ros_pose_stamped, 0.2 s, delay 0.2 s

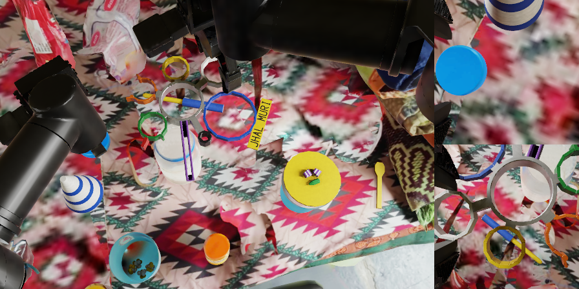R 551 -87 195, 0 -2 -100, 97 23 -1, 67. L 547 214 35, 0 1 -100, 91 42 0, 82. Camera 158 6 865, 34 -8 -94, -23 -97 0
right_pose: {position: {x: 0.5505, y: -0.0867, z: 0.1950}, orientation: {x: 0.619, y: 0.786, z: -0.008, w: 0.005}}
right_gripper: {position: 0.0668}
left_pose: {position: {x: 0.5466, y: 0.2140, z: 0.0353}, orientation: {x: -0.539, y: -0.842, z: -0.002, w: 0.004}}
left_gripper: {position: 0.0822}

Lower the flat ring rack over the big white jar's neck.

right_pose: {position: {x: 0.5329, y: -0.0675, z: 0.1951}, orientation: {x: 0.586, y: 0.811, z: -0.008, w: 0.003}}
right_gripper: {position: 0.0251}
left_pose: {position: {x: 0.5466, y: 0.2140, z: 0.0352}, orientation: {x: -0.539, y: -0.843, z: -0.001, w: 0.004}}
left_gripper: {position: 0.0824}
